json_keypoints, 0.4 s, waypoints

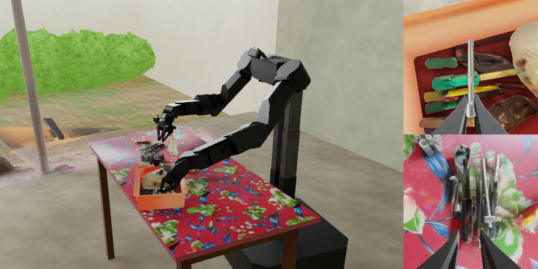R 516 -255 44, 44 27 -86, 52 -85 0, 26. L 659 316 45, 52 -30 -80, -49 -87 0, 8. Camera 993 1686 795, -32 -88 -34, -94 34 0
{"right": {"points": [463.7, -286.6, 146.5, 504.4, -235.2, 43.4, 528.5, -274.4, 43.6]}, "left": {"points": [596.7, 351.4, 140.9, 652.2, 303.9, 44.7, 665.8, 327.9, 44.7]}}

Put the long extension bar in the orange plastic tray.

{"right": {"points": [462.9, -284.4, 143.4, 502.4, -232.1, 40.1, 527.3, -272.5, 40.0]}, "left": {"points": [598.0, 349.4, 141.1, 655.2, 304.6, 45.1, 665.1, 321.9, 45.0]}}
